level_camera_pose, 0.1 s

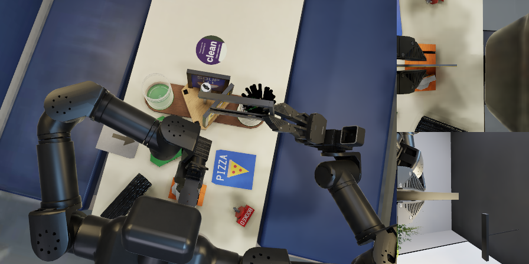R 175 833 193, -85 -50 19, 21 1 98, 14. L -40 1106 -1, -8 94 -34, -97 0 24, 15. Camera 1259, -1 98 17, 100 1 0
R544708298415450519521501598014 L490776250492594466403500524015

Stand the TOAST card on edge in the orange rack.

R544708298415451519521500598000 L490769252492594466403500524017
